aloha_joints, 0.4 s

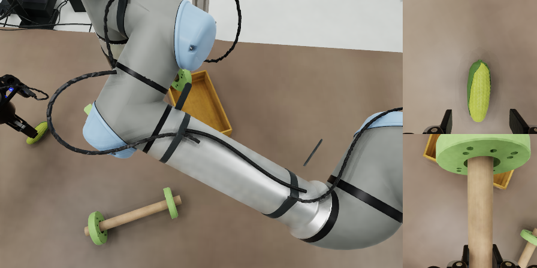R joints 41 -11 71 -110 115 107, 541 103 309, 0 0 -100, -72 -70 0, 27. L joints -58 -104 -89 -107 -125 -15, 535 505 67, 0 0 -100, -47 -88 0, 67. Camera 227 -29 834, 39 -2 -92, 4 -100 4
[-1.019, -1.815, -1.546, -1.874, -2.188, -0.267, 0.77, 0.709, -0.197, 1.241, -1.925, 2.000, 1.866, 0.31]

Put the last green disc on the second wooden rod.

[-1.020, -1.818, -1.542, -1.871, -2.189, -0.265, 0.77, 0.655, -0.194, 1.150, -1.824, 1.961, 1.990, 0.09]
